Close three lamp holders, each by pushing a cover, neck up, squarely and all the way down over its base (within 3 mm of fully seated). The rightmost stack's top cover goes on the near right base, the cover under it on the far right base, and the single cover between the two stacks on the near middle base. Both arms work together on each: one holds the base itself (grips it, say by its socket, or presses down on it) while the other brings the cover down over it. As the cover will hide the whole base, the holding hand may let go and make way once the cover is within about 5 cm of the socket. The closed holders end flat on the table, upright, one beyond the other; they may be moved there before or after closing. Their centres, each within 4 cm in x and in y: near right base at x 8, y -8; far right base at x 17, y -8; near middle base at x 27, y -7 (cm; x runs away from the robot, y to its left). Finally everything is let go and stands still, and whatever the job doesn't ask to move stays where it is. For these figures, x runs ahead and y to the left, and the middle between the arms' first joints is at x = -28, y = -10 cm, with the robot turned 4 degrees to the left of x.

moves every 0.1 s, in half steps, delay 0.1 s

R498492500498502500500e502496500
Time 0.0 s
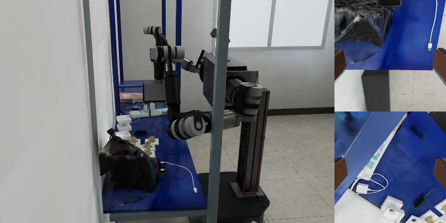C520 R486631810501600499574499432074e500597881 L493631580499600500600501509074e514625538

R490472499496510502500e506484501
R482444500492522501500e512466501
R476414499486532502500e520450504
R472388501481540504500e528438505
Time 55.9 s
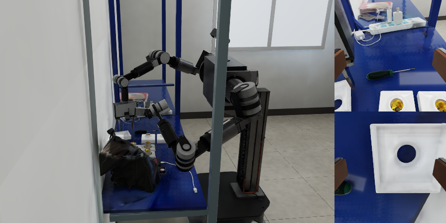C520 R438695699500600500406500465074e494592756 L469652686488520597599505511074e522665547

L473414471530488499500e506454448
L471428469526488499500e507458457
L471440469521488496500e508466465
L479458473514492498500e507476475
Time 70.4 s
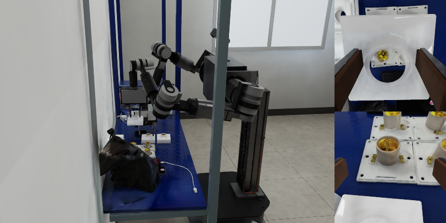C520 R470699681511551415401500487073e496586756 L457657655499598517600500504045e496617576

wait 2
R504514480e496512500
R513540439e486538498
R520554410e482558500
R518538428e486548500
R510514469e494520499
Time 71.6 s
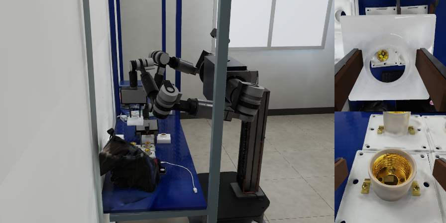C520 R473707666511551415401500487073e493593756 L457657655499598517600500504045e496617576

R500500500500500500460
R500500500500500500460
R500500500500500500462
R500500500500500500468
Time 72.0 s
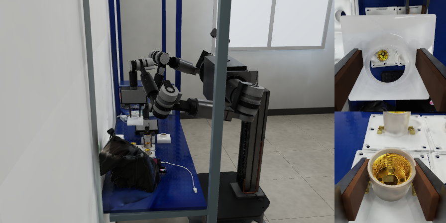C520 R473707666511551415401500487033e493593756 L457657655499598517600500504045e496617576

R500500500500500500468
R500500500500500500468
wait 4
R498468500e508472501
R498410500e526422505
R500402500e530416505
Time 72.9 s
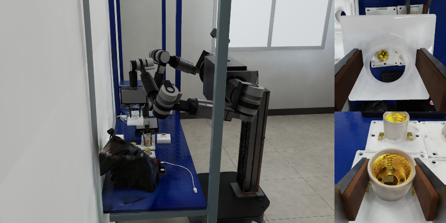C520 R473696666511551415401500487033e495587756 L457657655499598517600500504045e496617576

R498452500e516460502
R498492500
hold
hold
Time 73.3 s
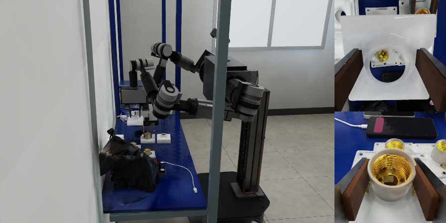C520 R473692667511551415401500487033e497581756 L457657655499598517600500504045e496617576

hold
R489502511e500502500
R458504535500504500490e496508498
R424506566500506500490e492516497
R410504586500506500490e488522499
R415502595e488524499
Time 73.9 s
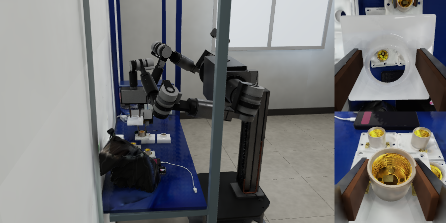C520 R459692679509551414400500490033e496583756 L457657655499598517600500504045e496617576

R432498583e490520499
R460498554e494512501
R486500520e498502500
R498500504
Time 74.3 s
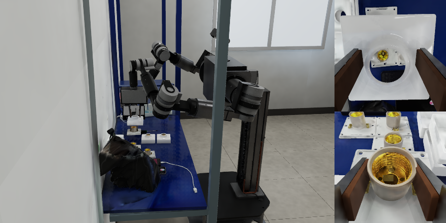C520 R450692691508551414400500491033e495587756 L457657655499598517600500504045e496617576

hold
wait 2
R494530503e492526497
R484588512500502500490e476578497
R490600515e476586499
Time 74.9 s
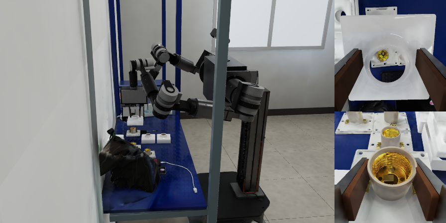C520 R448700692507551414400499491033e493592756 L457657655499598517600500504045e496617576

R499552508e490542499
R500510502
hold
hold
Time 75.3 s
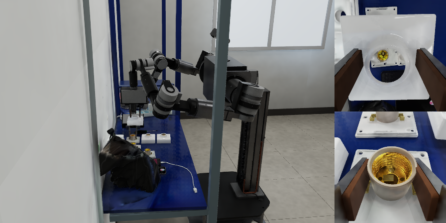C520 R448707693507551414400500492033e491600756 L457658656499598517600500505045e496619579

hold
L496516516
L490532533
L484552554e493554558
L478568570502500500490e495570576
L479578580
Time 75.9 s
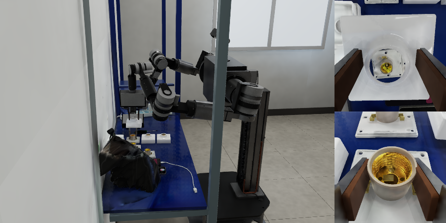C520 R448707693507551414400500492033e491600756 L452670669499598518600500505045e496626590

L477580580
L482574570502500498490e507554577
L487566559e512558572
L494558548
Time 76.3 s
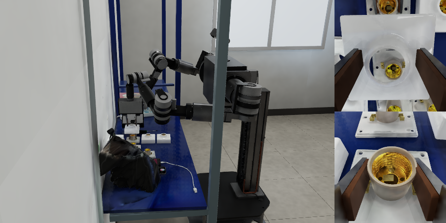C520 R448707693507551414400500492033e491600756 L448685683499598520600500505045e497635603

L498548536
L499534522
L500524514e514538534
L499512508e513534528
